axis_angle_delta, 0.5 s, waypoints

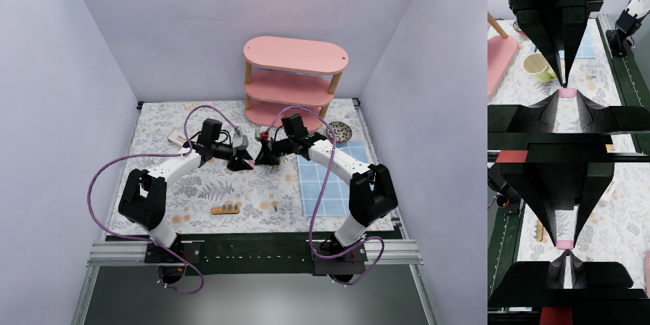R 299 -12 160, -1 89 -45, 100 0 -3, 7. L 293 13 159, -5 -94 -33, -100 5 1, 36. Camera -177 29 949, 51 1 -86, 0 -100 -1

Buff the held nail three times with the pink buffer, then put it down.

right position: 0.1 0.0 0.0; rotation: 0.33 -0.93 -0.16 0.4; gripper: 0.2
left position: -0.1 2.1 1.7; rotation: -0.33 0.71 -0.62 0.3; gripper: 2.6
